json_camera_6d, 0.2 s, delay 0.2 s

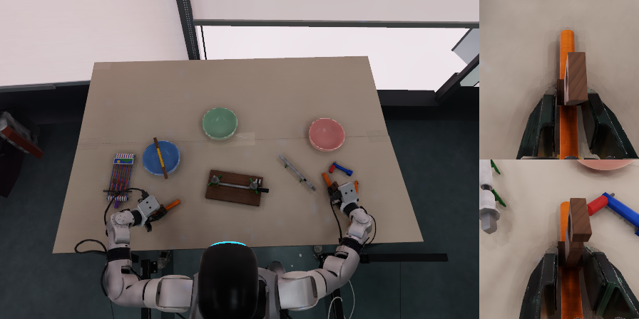R 327 103 1110, -32 -54 78, 93 -35 14, 20. L -264 175 1079, 59 -7 81, 53 78 -32, 20. Camera 1077, 0 -39 -92
{"right": {"position": [0.327, 0.103, 1.110], "rotation": [-0.198, -0.765, -0.613, 0.927, -0.349, 0.135], "gripper": 0.020}, "left": {"position": [-0.264, 0.175, 1.079], "rotation": [0.610, -0.616, -0.498, 0.534, 0.784, -0.316], "gripper": 0.020}}

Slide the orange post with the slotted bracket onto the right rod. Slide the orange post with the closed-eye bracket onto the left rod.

{"right": {"position": [0.326, 0.099, 1.100], "rotation": [-0.195, -0.769, -0.609, 0.926, -0.349, 0.144], "gripper": 0.008}, "left": {"position": [-0.264, 0.171, 1.068], "rotation": [0.607, -0.623, -0.494, 0.537, 0.779, -0.322], "gripper": 0.007}}
